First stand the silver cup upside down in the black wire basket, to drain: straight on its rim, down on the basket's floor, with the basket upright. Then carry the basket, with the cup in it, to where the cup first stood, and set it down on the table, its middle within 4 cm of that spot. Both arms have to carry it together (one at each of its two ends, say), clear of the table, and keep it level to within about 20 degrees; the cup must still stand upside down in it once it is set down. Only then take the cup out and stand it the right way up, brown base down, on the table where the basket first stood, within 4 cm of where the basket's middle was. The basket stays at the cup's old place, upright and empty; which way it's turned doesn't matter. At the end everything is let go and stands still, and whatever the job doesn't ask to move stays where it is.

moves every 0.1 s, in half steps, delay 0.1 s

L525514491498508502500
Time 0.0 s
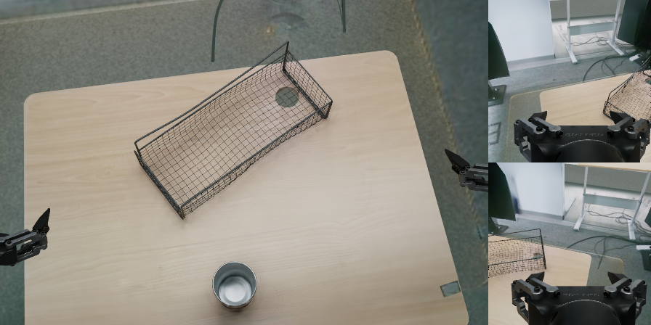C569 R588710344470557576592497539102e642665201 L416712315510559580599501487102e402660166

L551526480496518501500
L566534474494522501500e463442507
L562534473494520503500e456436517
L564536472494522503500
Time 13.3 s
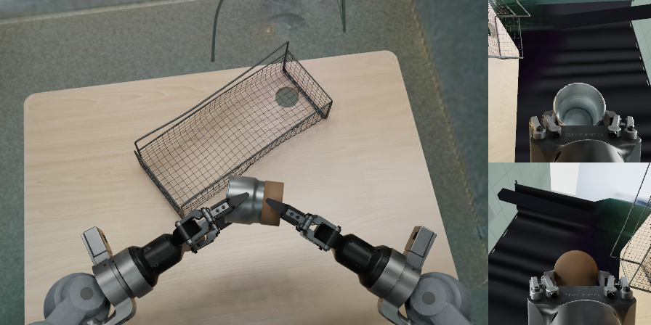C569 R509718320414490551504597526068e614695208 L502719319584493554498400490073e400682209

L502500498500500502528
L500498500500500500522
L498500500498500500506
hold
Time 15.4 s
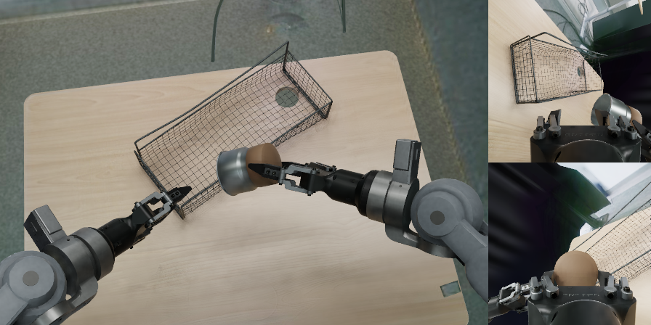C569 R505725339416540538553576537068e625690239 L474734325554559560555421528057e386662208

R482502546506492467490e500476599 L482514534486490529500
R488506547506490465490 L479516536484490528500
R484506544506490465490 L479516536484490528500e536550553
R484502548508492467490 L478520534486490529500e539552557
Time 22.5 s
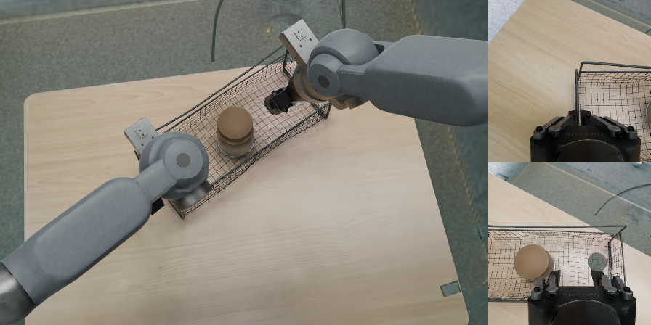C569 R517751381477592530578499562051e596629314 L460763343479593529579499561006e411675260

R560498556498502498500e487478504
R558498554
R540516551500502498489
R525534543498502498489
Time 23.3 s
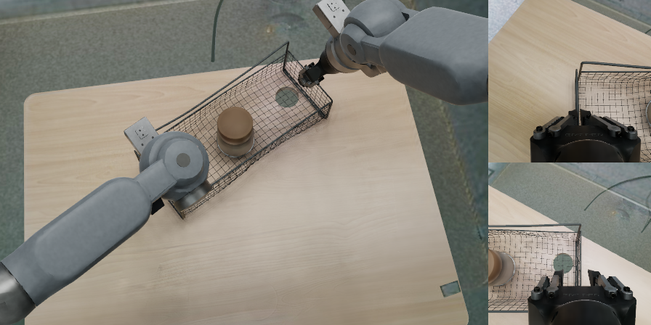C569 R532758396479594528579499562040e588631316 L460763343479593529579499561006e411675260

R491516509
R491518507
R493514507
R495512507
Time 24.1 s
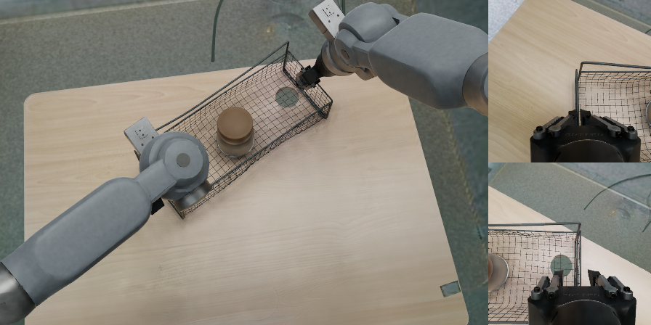C569 R531764398479594528579499562040e582636316 L460763343479593529579499561006e411675260

R496500503500500500460
R496498501500500500472
R494498499500500502492
R492498499500500502494
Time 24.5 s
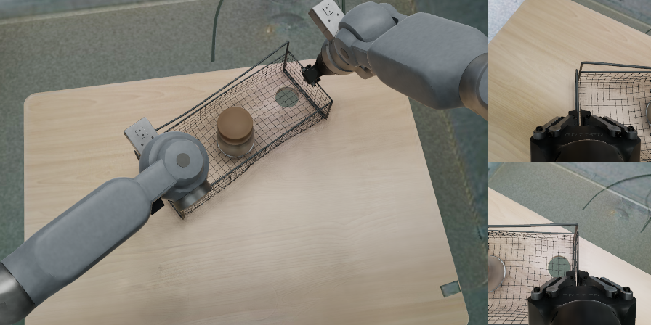C569 R531765399480594529579498561006e582636316 L460763343479593529579499562006e411675260

R494498499500500502494
R494500499500500502494
R494500499
R494498499
R494498499
R494500499
R494500499
R496500498
R496500498
R496500498
R496500498
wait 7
R498480498 L502480500
R498458498 L502458500
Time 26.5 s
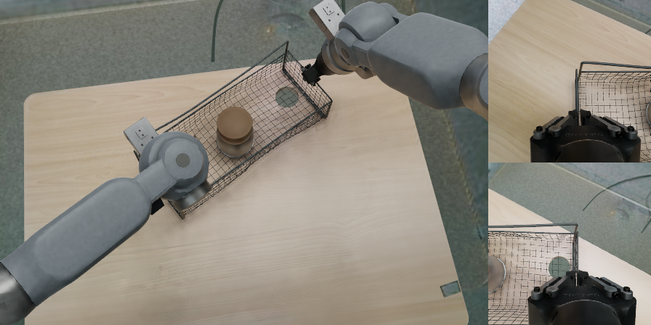C569 R531764399479594529579499561006e582636316 L460763342479594528579500562006e411675260

R501444504 L503440508
R503438510 L504432517
R505462507 L504456513e490472517
R505484507 L504478513e494478515
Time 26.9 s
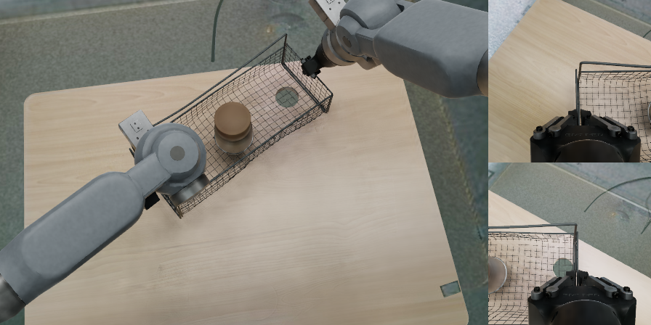C569 R530755398479594528579499562006e585629317 L460755341478594527578500562007e409672260

R506498503 L503488510
R505498505 L502488512
R505498505 L502488512
R505498505 L502488512
R505498505 L503490510
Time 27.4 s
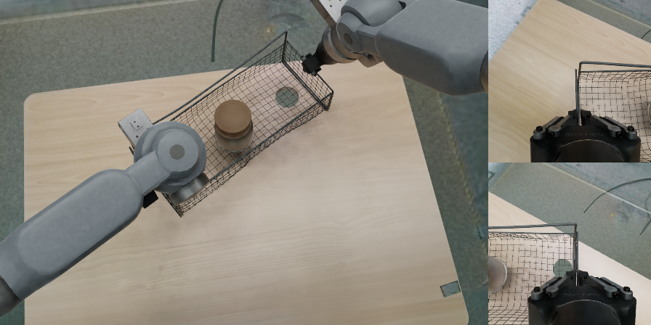C569 R530754398479594528579499562006e586628317 L460754341478594527579500562007e408670262

R504498502 L503492508
L503494506
L503496504
L502498502
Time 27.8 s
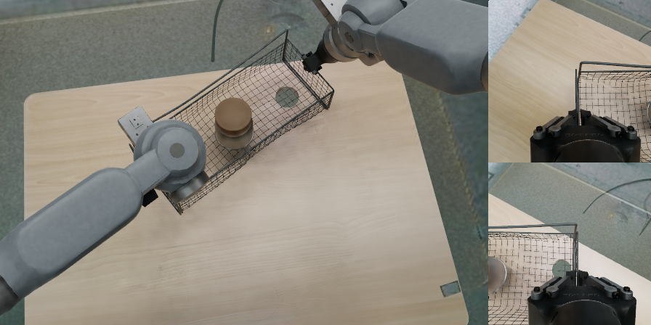C569 R530754399479593529579499561006e586628317 L460753342478594528579500562006e408670262

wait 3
R505502474498504500494 L498498486500504500495
R508502449498508500494 L496498471500508500495
R507502428500508500494 L491504457498512500495
R508502420500510500494 L492504451498512500495e464474479
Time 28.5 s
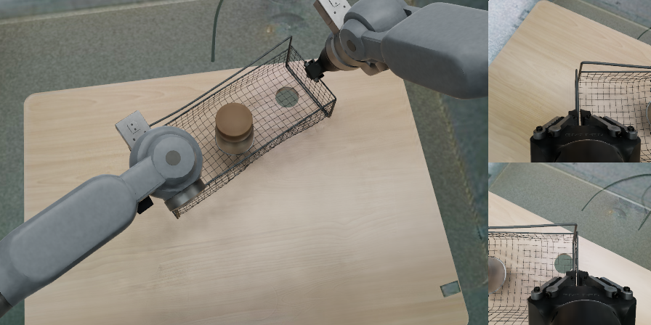C569 R532754393480594529582499558006e591626316 L459753339480593529581499559006e405669260

R508500422500508500494 L494502451498512500495e466470484
R507500426500508500494 L494500455500512502495
R507498426500510500494 L494502455500510500495
R506500420498510500494 L494504451498512500495
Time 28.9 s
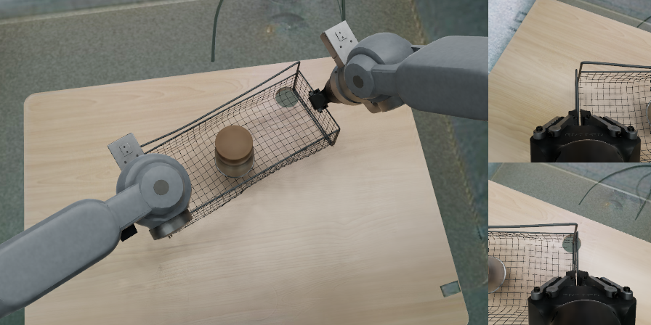C569 R534754378483593531586499551006e600622313 L457752331482593531585499552006e399664255

R502500448 L496504465498508500495
R502500450500504500494 L496502465498508500495e481478490
R504498438502508500494 L495502459500510500495e476472485
R506500422500510500494 L494502451498510500495
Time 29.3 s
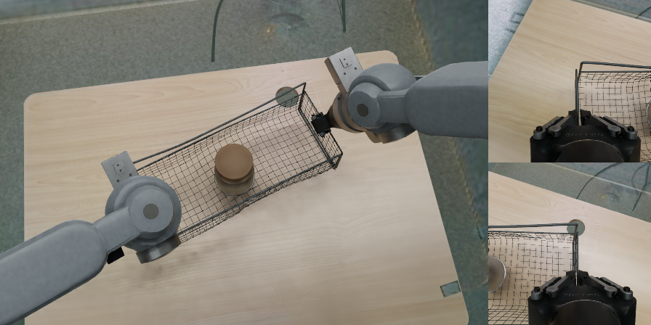C569 R535754369485594532588499547006e605621311 L456753325483593532588499547006e395662252

R504500448 L498502468498506500495
R504500448498506500494 L498504468498508500495
R506500436500508500494 L497504459500510500495
R506502420500508502494e539522481 L496504449498510500495
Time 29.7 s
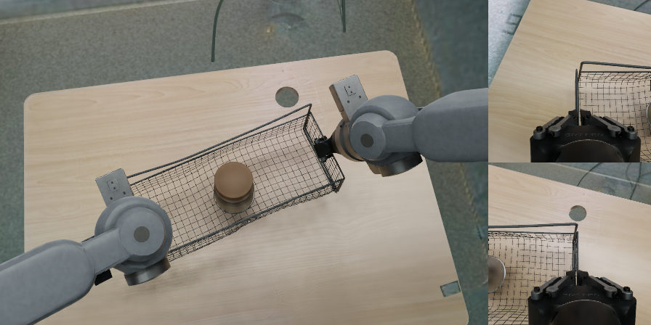C569 R537753356487593533592498540006e610621309 L455752318485593533591500541006e391658247

R505502444e530522484 L499504462496508500495
R503502446498506500494 L498504466498508500495
R502498438500510500494 L495504461500508500495
R504502418498510500494 L496506447498510500495
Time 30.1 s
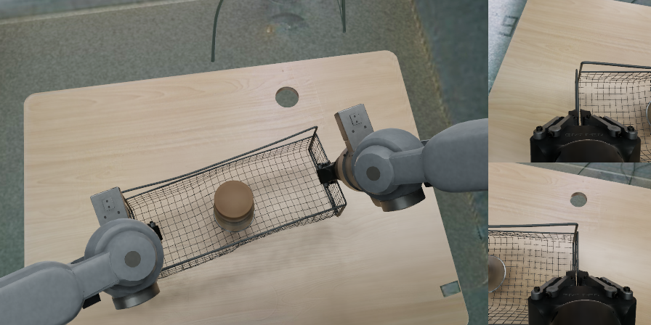C569 R538753344489593534594499535006e615623306 L454752311487593534594500535006e388655243

R503502444e520520486 L499504462496508500495
R503502444498506500494e520524486 L498504464496508500495
R504498436500508500494 L497502461500510500495
R504500422500508500494 L498504449498510500495
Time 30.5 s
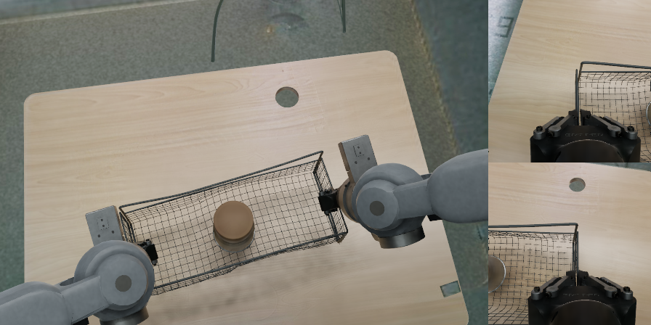C569 R539753332491594534596499529006e618627304 L453752305490593535596500529006e385653238

R503502446 L501504462496506500495
R503504446500506500494e511526489 L501506462496508500495
R502502436500510500494e512536487 L499508460498510500495
R504506418498510502494 L499510445498510500495
